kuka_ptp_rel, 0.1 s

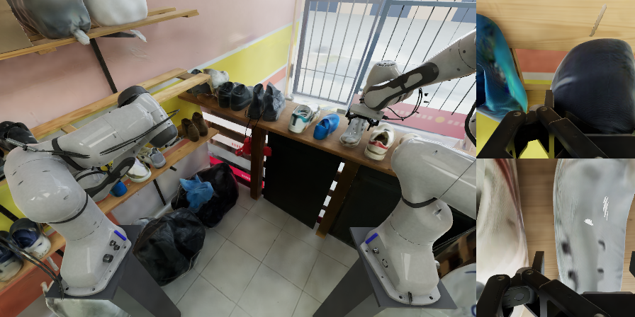R joints 127 -39 -136 -115 -50 144 57, 621 -588 67, 15 -7 -99, 56 83 3, 89. L joints -41 81 49 -144 -154 128 72, 293 787 -110, 35 34 -87, -80 59 -9, 68. Camera -331 -22 720, 74 5 -67, 3 -100 -4

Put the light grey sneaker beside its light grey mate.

R: PTP_REL {A1 0.36, A2 -0.55, A3 -0.43, A4 0.37, A5 -0.39, A6 0.19, A7 0.20}
R: GRIP(88.8)
L: PTP_REL {A1 0.81, A2 0.24, A3 -0.42, A4 1.04, A5 -0.27, A6 0.41, A7 0.47}
L: GRIP(43.0)
